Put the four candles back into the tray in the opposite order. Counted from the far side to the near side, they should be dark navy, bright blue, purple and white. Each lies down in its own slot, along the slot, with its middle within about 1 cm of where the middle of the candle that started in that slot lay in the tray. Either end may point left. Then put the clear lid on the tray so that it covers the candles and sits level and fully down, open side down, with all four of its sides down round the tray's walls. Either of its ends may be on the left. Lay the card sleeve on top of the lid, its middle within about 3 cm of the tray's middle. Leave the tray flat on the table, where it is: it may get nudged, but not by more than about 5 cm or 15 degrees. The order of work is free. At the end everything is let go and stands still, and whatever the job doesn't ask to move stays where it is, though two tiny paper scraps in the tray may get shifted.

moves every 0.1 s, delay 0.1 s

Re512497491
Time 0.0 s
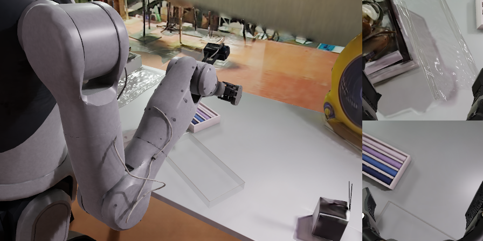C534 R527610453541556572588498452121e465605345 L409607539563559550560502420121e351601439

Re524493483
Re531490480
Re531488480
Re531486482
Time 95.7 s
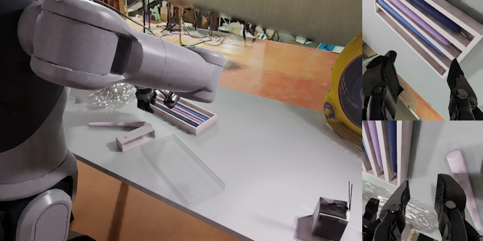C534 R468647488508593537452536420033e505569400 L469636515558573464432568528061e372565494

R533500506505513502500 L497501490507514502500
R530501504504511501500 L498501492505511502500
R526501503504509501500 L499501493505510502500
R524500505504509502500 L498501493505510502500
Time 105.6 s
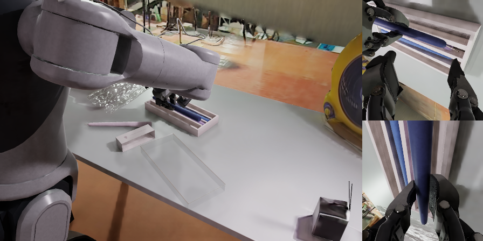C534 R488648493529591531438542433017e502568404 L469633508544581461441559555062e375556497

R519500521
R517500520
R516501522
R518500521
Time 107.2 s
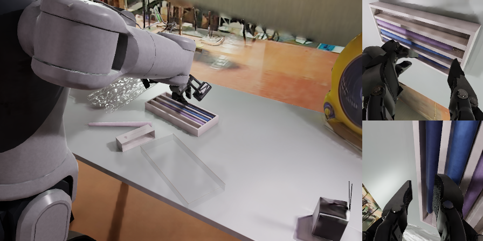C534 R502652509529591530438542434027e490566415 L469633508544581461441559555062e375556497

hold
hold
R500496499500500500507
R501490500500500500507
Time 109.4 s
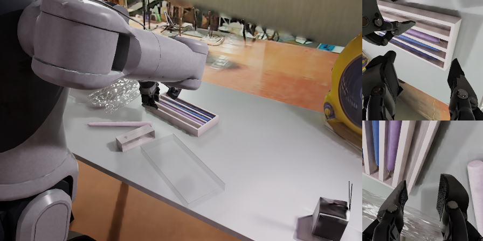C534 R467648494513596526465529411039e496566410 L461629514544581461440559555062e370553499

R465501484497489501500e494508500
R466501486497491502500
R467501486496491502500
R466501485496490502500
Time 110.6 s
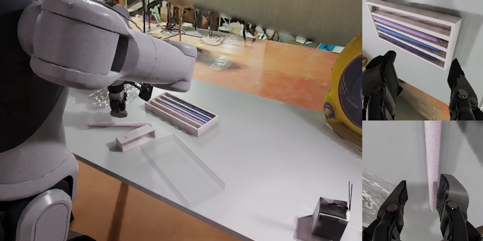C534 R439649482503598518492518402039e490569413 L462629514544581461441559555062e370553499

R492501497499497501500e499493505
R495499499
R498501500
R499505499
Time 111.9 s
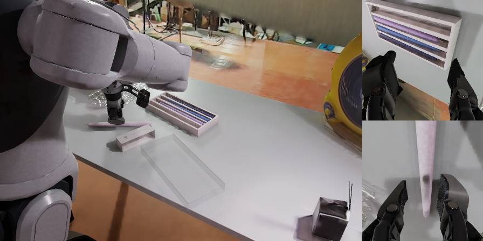C534 R437657480501598517496517402039e488570413 L462629514544581461441559555062e370553499

R499510498
R499504500500499500460
R499503500500499500460
R500501500500500500473
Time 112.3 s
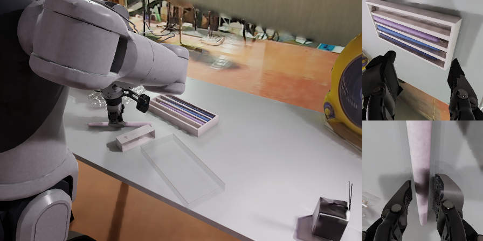C534 R436661480501599517497517402016e487571413 L462629514544581461441559555062e370553499

R500501500500500500485
R500501500500500500485
R500500499500500500485
R500488499
R500476500
R501468503
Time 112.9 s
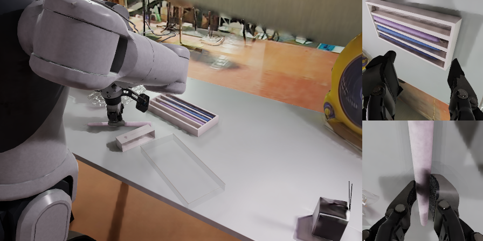C534 R436657479501599516497517401016e488570413 L462629514544581461441559555062e370553499

R501467502
R501479502
R501492502
hold
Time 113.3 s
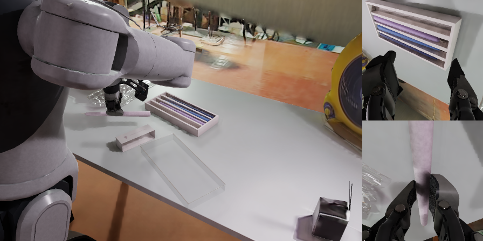C534 R436648480501598517497517402016e491567413 L462629514544581461441559555062e370553499

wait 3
R515500503502506499490
R530500506504511498490
R531501506504511498490
R531501506504511498490
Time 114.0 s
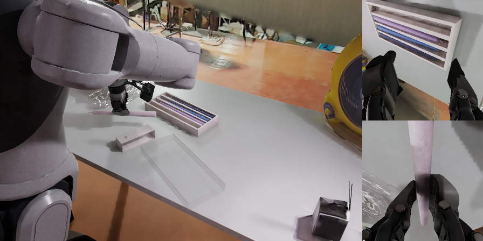C534 R443648481504598520488521403016e493567411 L462629514544581461441559555062e370553499

R534500507505513498490
R531500505504512499490
R531500505504512499490
R534500507504513498490e511496493
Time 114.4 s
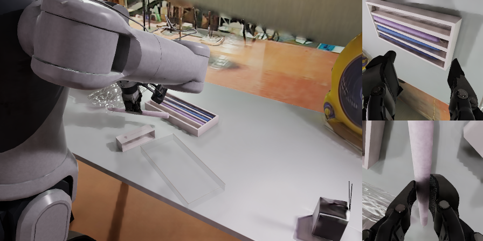C534 R457648484511596526471528408016e499567407 L462629514544581461441559555062e370553499

R531501505503511498490e509495495
R532500506504511498490
R535500507505513498490
R531501506504512498490
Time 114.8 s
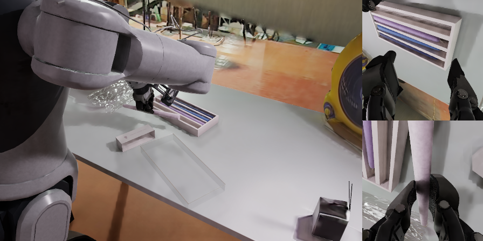C534 R468648486517594528459533415016e502567405 L462629514544581461441559555062e370553499

R531501506504512499490
R532501506504512499490
R532500506504511498490
R524503505503509498490
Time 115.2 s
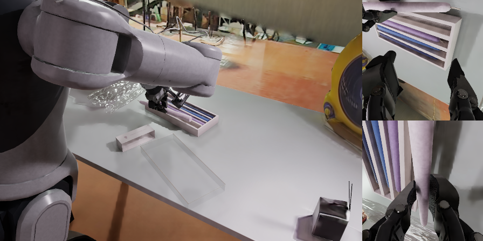C534 R481649488524592530446538425016e504567403 L462629514544581461441559555062e370553499

R518506504503507499490
R515507503502506500490
R512505502501505500490
R509503502501503500490
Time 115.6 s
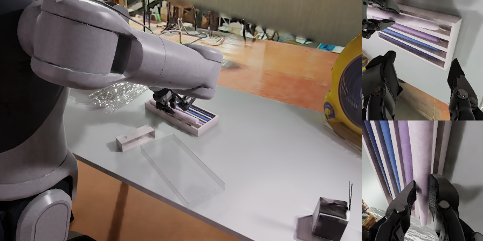C534 R489651489528591530439541432016e504568402 L462629514544581461441559555062e370553499

R504504501
R502505501
R501503500501501499514
R500501500501501499513
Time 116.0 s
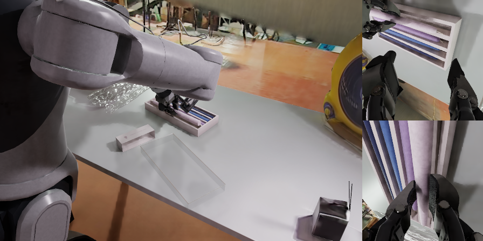C534 R490652489529591531438542434017e504568401 L462629514544581461441559555062e370553499

R498501500500500500511
hold
hold
hold
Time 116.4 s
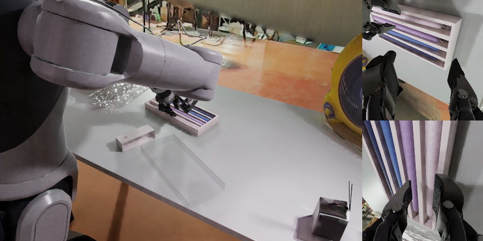C534 R490652489530590531438543434027e504568401 L462629514544581461441559555062e370553499

hold
R499495500500500500506
R499490500500500500506
R500492501500500500505
R502496502
R502498501
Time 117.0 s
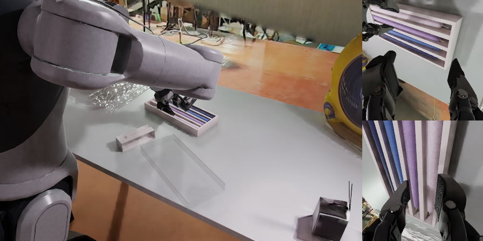C534 R489650489529591530439542433034e504568401 L462629514544581461441559555062e370553499

R502499500
R502499501
R502498501
R502498501
R502499501
R502499501
R502498501
R502498501
R502499501
R502499501
R502499501
R502499501
R502499501
R501499501
hold
R502485495500498499500 L503502489501501499540
R504471489500497499500 L506504477502502499540
R504474491 L504504477501503499540
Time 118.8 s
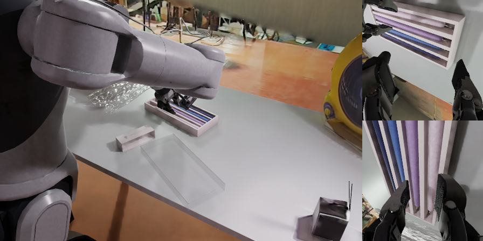C534 R490645487529591531440542432034e507566400 L463629510545581462442559556093e369554499

R507487482499493496526 L503505477501503499529
R509496470498488492526 L504506476502502499517
R509499471498490493517 L503506477501503499507
R509500470498491494500 L503505478501503499500
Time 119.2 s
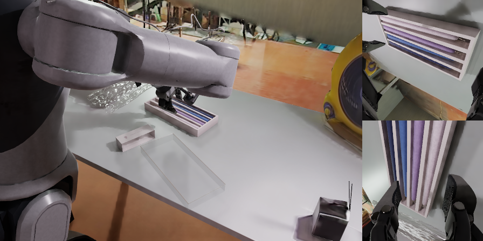C534 R492641479532589533452545425059e513562393 L465630501545580461446560559121e367555499

R509500467498489493500e518485480 L504506478502502499500
R509501468497490494500e516485481 L504505477
R510500468498489493500 L503506477501503500500
R510499466498488493500 L503506476502503499500
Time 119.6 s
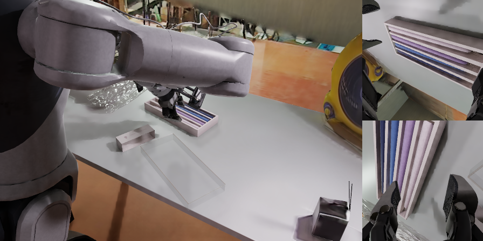C534 R495640468535586537468548418059e519558385 L467631493546580462448559562121e366556498

R508502466497490494500 L503505477501503499500
R509501468498490494500 L503505476501503499500
R509500465498488493500 L505506476502502499500
R509501467497490494500 L504506475501503499500
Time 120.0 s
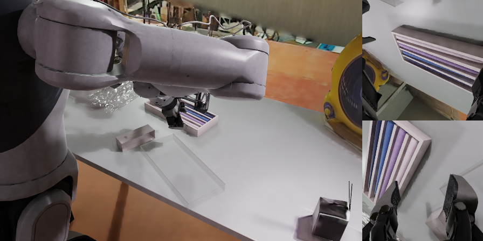C534 R498641455537584540487547413059e523555376 L469633485547580463452559565121e366558498

R509501466497490494500 L504505475501503499500
R509500465498489493500 L505505475502503499500
R508502466498491494500 L504505476501503499500
R508502466497490494500 L504505476501503499500e506498500
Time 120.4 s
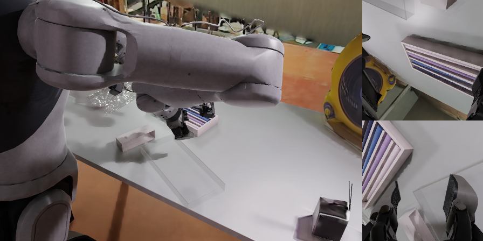C534 R501641442539581544505545411059e526551365 L472634475547580462456559568121e367559497

R509501464497489493500 L504506475502503499500e507498500
R508501466498491495500 L504504476502503499500
R508501466497491495500 L505504477502503499500
R510500463497489493500 L505505475502503499500
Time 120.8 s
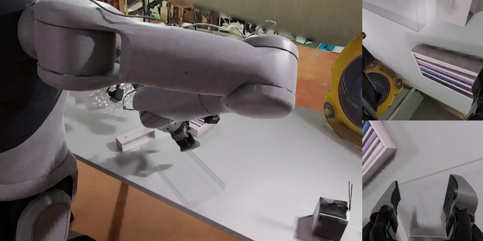C534 R504641430539579548523542412059e527548352 L474635467548580463459557571121e369560497

R508501466498491494500 L504505475
R509502465497491494500 L504505475501502499500
R509501464497489493500 L505506475502503499500e511499499
R509501465497492495500 L503505475501503499500e511497499
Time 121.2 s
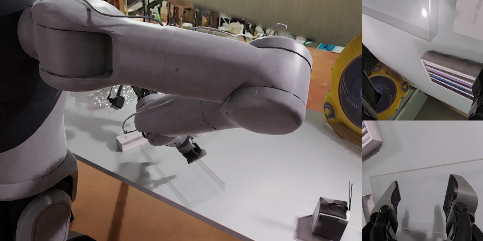C534 R507640418539576552542536417059e524544337 L476637457549579463462557573121e372561496

R509501465498492495500 L504504477502503499500
R510500467498491494500 L504504478502503499500
R510502466497494494500 L504504477501503499500
R507500479499498497500 L501504486
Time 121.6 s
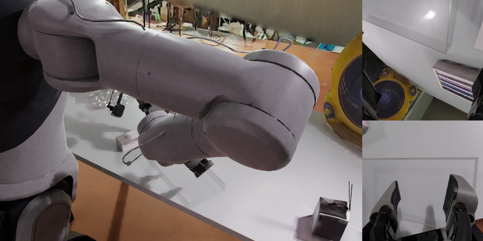C534 R509641407537575555556530422059e517541320 L478637450549579463466556575121e375561495

R505501482499498498500 L501503489501501500500
R504500484499496497500 L502503489e508496500
R504501482499497498500 L502503487501502499500e509495500
R503501485499498498500 L501502490
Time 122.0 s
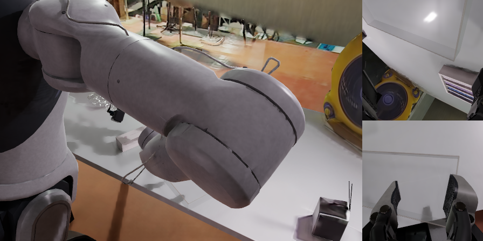C534 R511640400537573557562526426059e507541308 L479638445549579463468556576121e378561494

R503501488499498498500 L501502493
R502501490 L501502493
R502501491499498499500 L500502494
R502501491499498499500 L500503494500501500500
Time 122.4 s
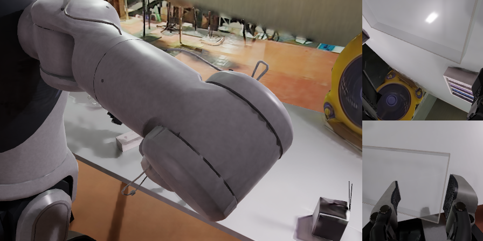C534 R512641396537573558565524428059e503539304 L479638443550579463468555577121e380561494

R502501492500498499500 L500503494
R502501492 L500502494e505496500
R500501495 L499502497e504496501
R500500498
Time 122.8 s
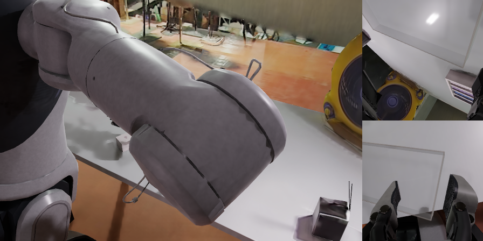C534 R513641394536573558567523429059e501538302 L479639441549579463469556577121e380561493

hold
hold
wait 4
R498515502500499500500 L503514497
R497530503499498500500 L506527495501499500500
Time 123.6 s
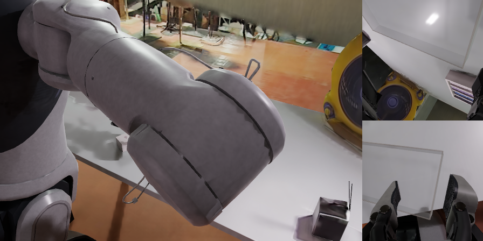C534 R513642394537572558566524429059e503538304 L480640441550578463470556577121e381561493

R497526503499497500500 L503525496
R497520504 L500521496
R498522503 L501522499
R495518506 L502518495
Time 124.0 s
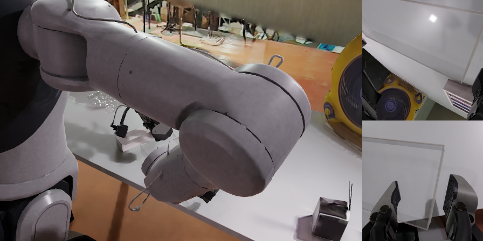C534 R513652395537572559566524429059e513542315 L481649439550579464469555577121e384565490

R492509509499497500500 L504510492
R492503509 L506503491
R494501508 L505502493e509498497
R495500507 L503501494e507497499
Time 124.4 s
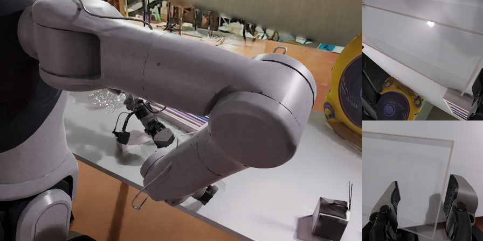C534 R511654397536573558567523430060e519543324 L483652437550579465468555578121e386567488

R495499506 L501500494
R496484505 L501485494
R496470505 L501470494
R500463509 L502463497
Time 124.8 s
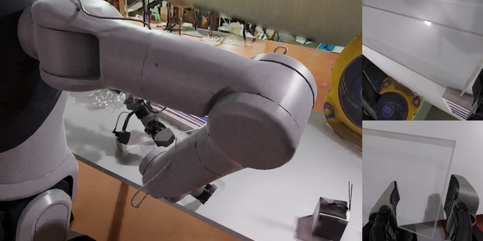C534 R509652397535574557569521431062e518543322 L482650438549580466467553578121e387565489

R502464512503502500500 L504464500
R502476525503500500500 L502477512498499498500
R501488536502498500500 L501487523499498499500
R499493533502496499500 L500495519
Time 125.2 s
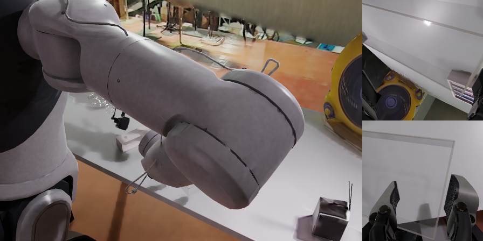C534 R511642403535574557567522429062e511541313 L482640443550580466466554577121e384560493

R499495534502495499500 L501496520499498499500
R499499537501495500500 L500497524498497499500
R499497536501494499500 L501497523499497499500
R499497536501495500500 L501497523499498499500
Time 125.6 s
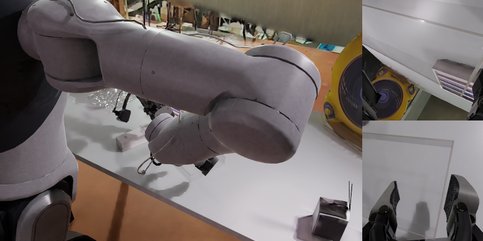C534 R512642413534574558570522432062e520541326 L482640452551580468463554576121e381558495

R499498538501495500500 L501497525499498499500
R498496536502495499500 L502497523
R497497535502496500500 L501497523499497499500
R498499538501496501500 L501497526498497499500
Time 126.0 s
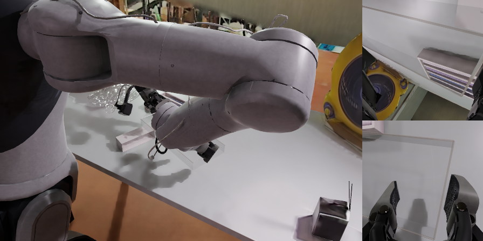C534 R513642425532574560573521435062e525541339 L481640463552580470461553575121e378556496

R498497535502495500500 L501497523
R498497535502495500500 L502497523499498499500
R498499538501496500500 L501498525499497499500
R498497535501496500500 L502497523
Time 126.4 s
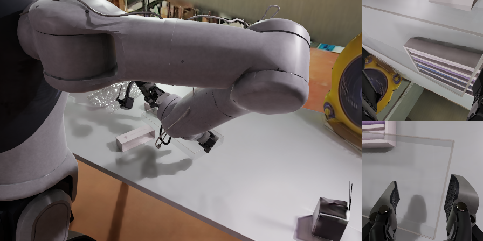C534 R514643437529574561575522438062e528541350 L481641474553580471458554573121e377555497

R497497535501496500500e501504523 L501497523499498499500
R498499538501496500500e500505525 L502497526499497499500
R497498534502496500500 L502497523
R497498534502496501500 L502498523499498499500
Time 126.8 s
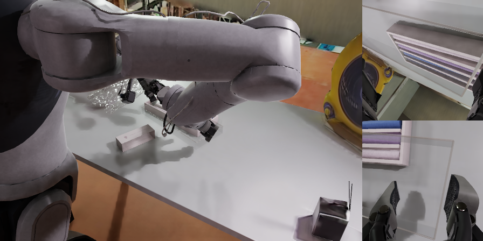C534 R515643452527573563578521442062e528542361 L480641486554580474455554571121e376555497

R497499537501496501500 L502498526499498499500
R498497534501496500500 L502498523500497499500
R497498534501496500500 L502498522500497499500
R497499534501497500500 L502498522
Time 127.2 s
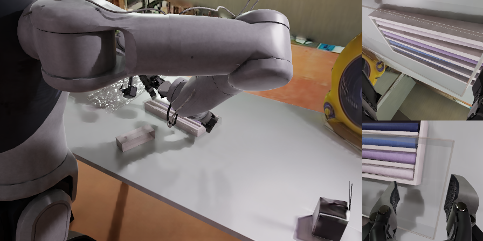C534 R516643463524574563580522445062e527543370 L480641497555580476452554570121e376554497

R497497534501497500500 L502498523499498499500
R496498521 L503497512
R497498517501498500500 L503497508499499499500
R497499517 L503498507
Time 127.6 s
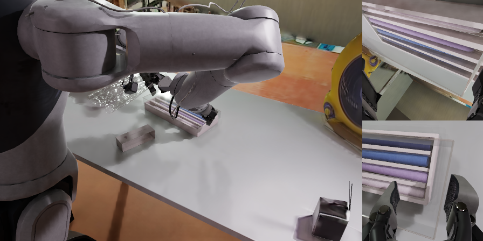C534 R516643472522573564582521447062e526543376 L479641504556580477451554568121e377554497

R497498518501498501500 L504498509499499499500
R496498515 L503498507
R497498513501498500500 L504498504499499499500
R496498511 L503498503
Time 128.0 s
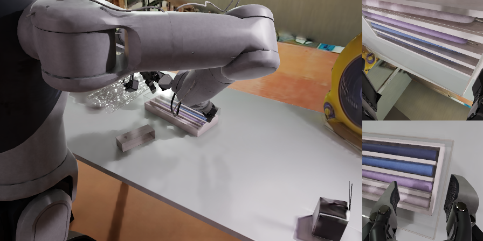C534 R517643476521573564582522448062e525544379 L479641508556580478450554568121e378554497

R496498510 L503498502
R496499510 L503498502
R496499511501498501500 L503498502499499500500
R496499509 L503498500
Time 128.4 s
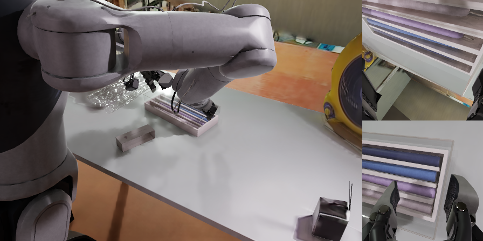C534 R517643479521573565583522448062e524544382 L479641511556580479449554567121e379555497

R496498506 L504498498
R496498504 L504498497
R496498503 L504497496
R495498503 L504497496
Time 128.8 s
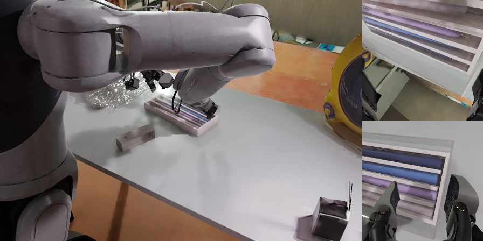C534 R517643480520573565583522449062e524544382 L479641512556580479448554567121e379555496

R495498503 L504497496
R496498503 L504497496
R496498503 L504498496
R496498503 L504498496
R494500502 L502500496
R492503501500500501500 L501503495499502499500
R492505501 L501505495
R493504503 L501506496
R495503504 L501506496
R495504504 L502507496
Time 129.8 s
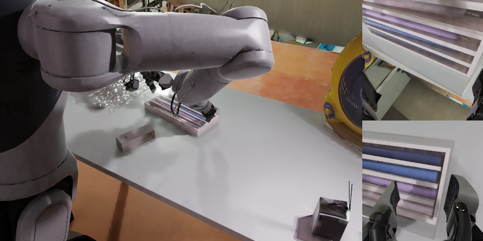C534 R516646479521574564583522448062e524545383 L479643512557580478449554567121e380556496

R494506504 L501509496
R494507504 L501510496
R494510503 L501513496
R495511503 L502514495
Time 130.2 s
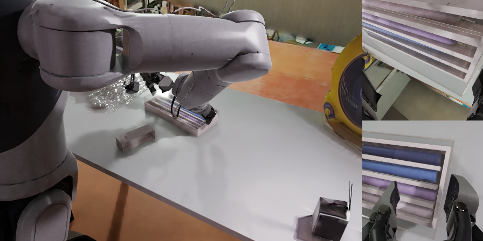C534 R516649479521574564583522448062e523547384 L479646512557579478449554567121e381557495

R494510502501500500500 L502512496
R494507502 L503509497500503500500
R493504502501502501500 L503506498500504500500
R493501502501503501500 L503504498499503500500
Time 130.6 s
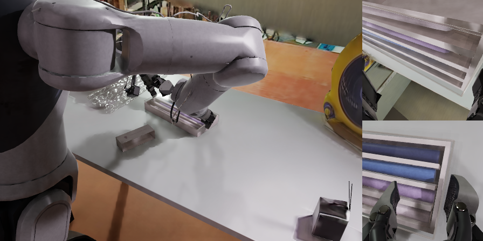C534 R516653479522573564582522447062e522550385 L479650512556580477451554568121e384559493

R493499503 L502502498
R493498503 L502501497
R497498500 L499500499
R499498498 L497500501
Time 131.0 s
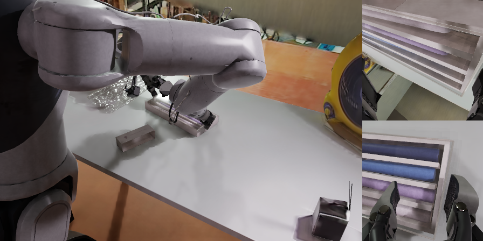C534 R516653479524573564580522445062e522551385 L480650512555580476452554569121e386560492

R501499498 L496500502
R502498498 L495500504
R503496497 L494499506
R504496496 L493498507
